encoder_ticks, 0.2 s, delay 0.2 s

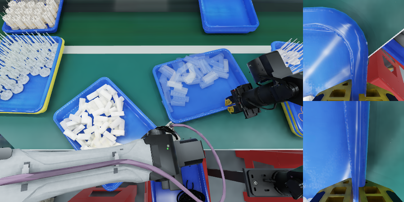R joints 20 87 43 -34 -11 93, 247 -277 31, 13 24 -96, -94 -28 -20, 4. L joints -80 127 96 -64 -9 -35, 91 11 28, 14 11 -98, -71 -68 -18, 4. Camera 57 1 565, 36 0 -93, 0 -100 0
2275,3040,2537,1664,1925,3107,4,1133,3496,3144,1315,1941,1655,4

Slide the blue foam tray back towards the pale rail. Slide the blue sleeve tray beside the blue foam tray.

2231,3044,2555,1593,1862,2820,0,1094,3396,3018,1387,1912,1790,0
